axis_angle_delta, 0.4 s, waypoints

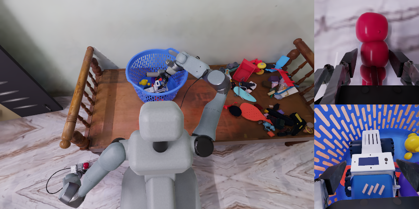R 560 -15 152, -15 62 -77, 98 17 -6, 88. L 29 663 -367, 37 6 -93, 15 -99 0, 51. Camera -196 26 1117, 51 -3 -86, -6 -100 0

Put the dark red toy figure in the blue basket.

right position: 0.1 0.0 0.5; rotation: 0.78 -0.56 0.27 0.5; gripper: 8.9
left position: 0.0 0.0 0.0; gripper: 0.0
